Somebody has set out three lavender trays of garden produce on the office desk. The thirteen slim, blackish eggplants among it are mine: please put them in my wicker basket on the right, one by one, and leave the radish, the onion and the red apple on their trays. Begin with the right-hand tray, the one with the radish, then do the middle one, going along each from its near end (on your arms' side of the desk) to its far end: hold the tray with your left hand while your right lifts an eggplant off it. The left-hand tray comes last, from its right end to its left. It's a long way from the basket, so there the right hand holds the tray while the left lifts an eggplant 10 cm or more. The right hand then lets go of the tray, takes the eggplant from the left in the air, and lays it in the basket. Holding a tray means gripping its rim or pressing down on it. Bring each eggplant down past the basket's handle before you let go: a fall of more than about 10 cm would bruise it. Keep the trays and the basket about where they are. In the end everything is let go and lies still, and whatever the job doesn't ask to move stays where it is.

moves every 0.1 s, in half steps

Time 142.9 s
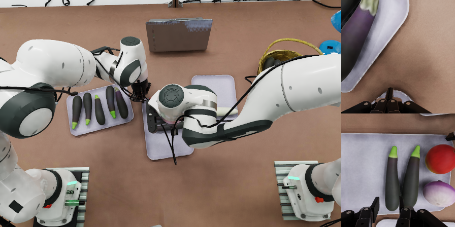C571 R498731321501600508488492599036e597602294 L463751354499597476559520579000e411606300

R446514504508512498500 L500512500
R454514504508510498500 L500512500
R460514506508508498500 L500512500
R464514507508506498500 L500512500
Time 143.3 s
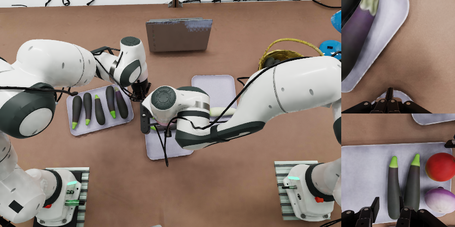C571 R492731320500600508492492599036e594605295 L463751354499597476559520579000e411606300

R468516509508506498500 L500512500
R470516509508506498500 L500512500
R470516507508506498500 L500512500
R474514509508506498500 L500512500
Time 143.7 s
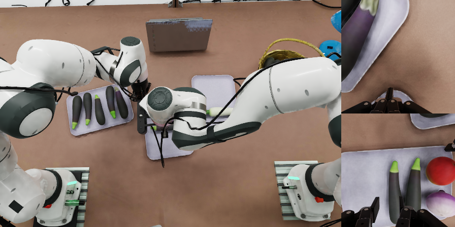C571 R490731319500600508494492600036e593606295 L463751354499597476559520579000e411606300

R480514509508504498500 L500512500
R484514511508504498500 L500512500
R487514514510502496500 L500512500
R487512514510502496500 L500512500
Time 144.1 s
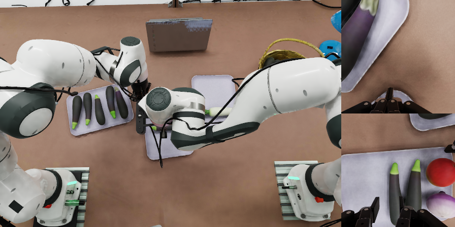C571 R489731319500600508495492600036e592607295 L463751354499597476559520579000e411606300

R488512512508502496500 L500512500
R488512508506502498500 L500512500
R492510506 L500512500
R496506506 L500512500
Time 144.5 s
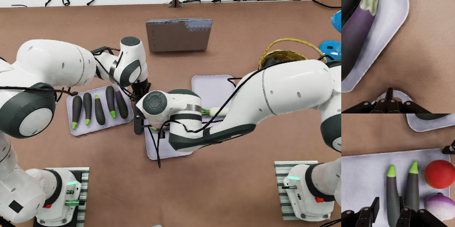C571 R487733320501599511496489599036e590608295 L463751354499597476559520579000e411606300

L500512500
R502496502 L500512500
R502494500 L500512500
R504496498 L500512500
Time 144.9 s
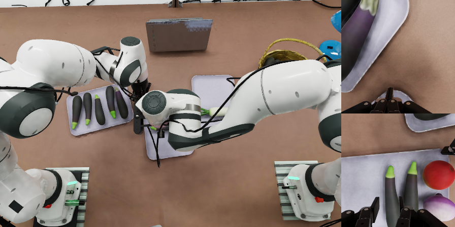C571 R487733321501599512496488599036e589609296 L463751354499597476559520579000e411606300

R504496498 L500512500
R504496498 L500512500
R504496498 L500512500
R504496498 L500512500
R504496498 L500512500
R504496498 L500512500
R502504498496498500500 L500512500
R502510498490496502500 L500512500
R502516500486494501500 L500512500
R502522500482492503500 L500512500
R496528500476492503500 L500512500
R488532498474492505500 L500512500
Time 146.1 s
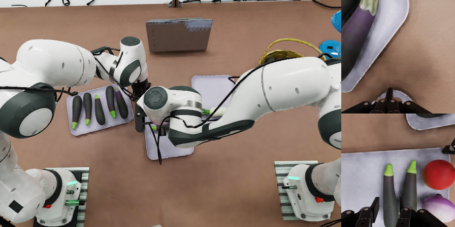C571 R488735322501600508493492599036e590610297 L463751354499597476559520579000e411606300

R482556495478494505500 L500512500
R474580493482496505500 L500512500
R472574489486498505500 L500512500
R474580489488498508500 L500512500
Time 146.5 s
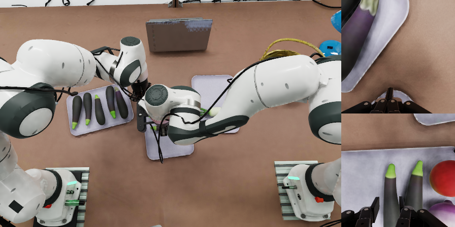C571 R489743322502600503491498600036e588614301 L463751354499597476559520579000e411606300

R478580495492498508500 L500512500
R482570501494498506500 L500512500
R484562505496496506500 L500512500
R484544505498496506500 L500512500
